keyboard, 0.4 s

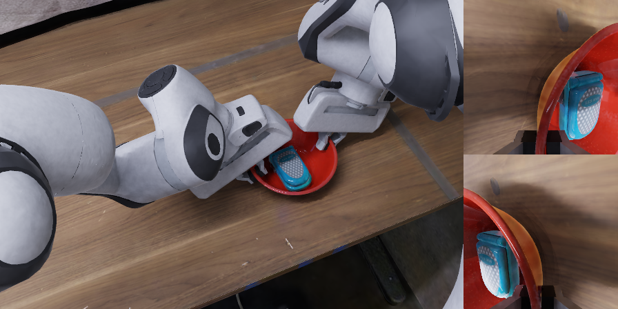R 177 839 570, -35 83 -43, 79 51 35, 5. L 43 836 504, 53 84 -4, 80 -49 36, 7. Camera 883, 0 84 55, 100 0 0

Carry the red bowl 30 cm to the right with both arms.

R> x1 L> x3
